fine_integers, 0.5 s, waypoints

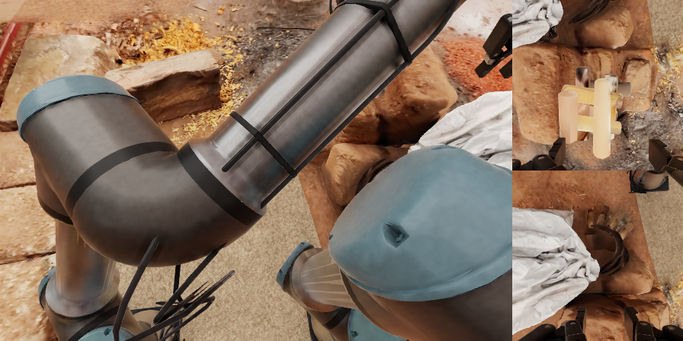R 406 -489 550, 0 0 -100, 8 100 0, 45. L 579 -305 551, 27 -28 -92, 7 96 -27, 87. Camera 83 2 841, 45 -9 -89, -10 -99 5
40592,-48856,55034,-1181,-31384,6,4473,57947,-30487,55051,395,28317,-4080,8728

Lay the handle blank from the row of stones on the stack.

done
